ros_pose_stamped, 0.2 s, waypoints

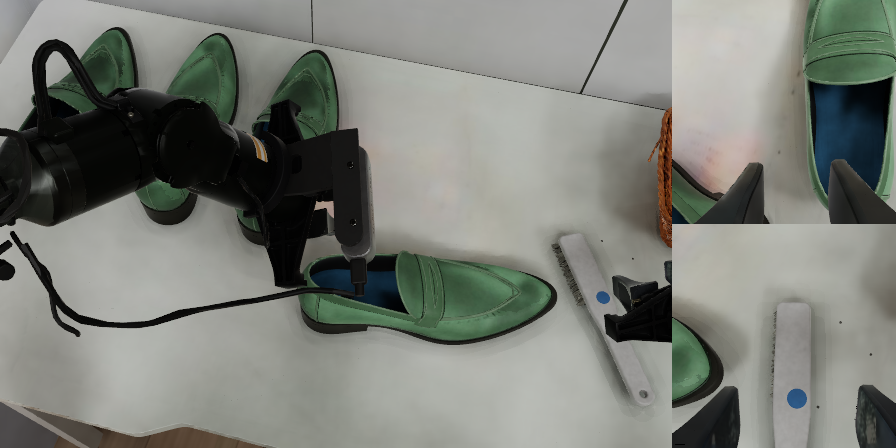R 354 -245 136, 63 31 -71, 46 -89 3, 50. L 321 74 205, 32 -45 -83, -94 -26 -22, 27. Camera 11 -3 763, 47 11 -88, 23 -97 0
right_pose: {position: {x: 0.3544, y: -0.2452, z: 0.1362}, orientation: {x: -0.898, y: -0.224, z: -0.370, w: 0.078}}
right_gripper: {position: 0.0499}
left_pose: {position: {x: 0.3209, y: 0.0742, z: 0.2049}, orientation: {x: 0.744, y: -0.602, z: 0.280, w: 0.076}}
left_gripper: {position: 0.0268}

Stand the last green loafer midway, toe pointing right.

right_pose: {position: {x: 0.3499, y: -0.2478, z: 0.1347}, orientation: {x: -0.902, y: -0.218, z: -0.363, w: 0.079}}
right_gripper: {position: 0.0502}
left_pose: {position: {x: 0.3211, y: 0.0761, z: 0.2040}, orientation: {x: 0.744, y: -0.603, z: 0.277, w: 0.075}}
left_gripper: {position: 0.0273}
